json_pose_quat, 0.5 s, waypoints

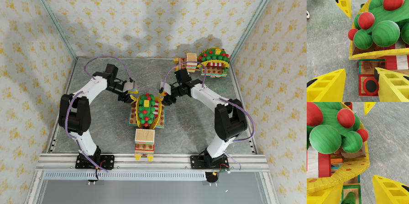R 322 -45 140, 7 75 -66, 99 -11 -2, 43. L 331 97 146, -3 -79 -61, -100 4 1, 42. Camera -165 3 954, 49 -1 -87, 0 -100 1
{"right": {"position": [0.322, -0.045, 0.140], "rotation": [0.283, -0.682, -0.604, -0.301], "gripper": 0.043}, "left": {"position": [0.331, 0.097, 0.146], "rotation": [0.322, 0.623, -0.644, 0.306], "gripper": 0.042}}

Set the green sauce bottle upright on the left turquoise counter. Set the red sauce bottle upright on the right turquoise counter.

{"right": {"position": [0.321, -0.044, 0.141], "rotation": [0.290, -0.679, -0.604, -0.301], "gripper": 0.046}, "left": {"position": [0.330, 0.099, 0.145], "rotation": [0.323, 0.623, -0.644, 0.305], "gripper": 0.046}}
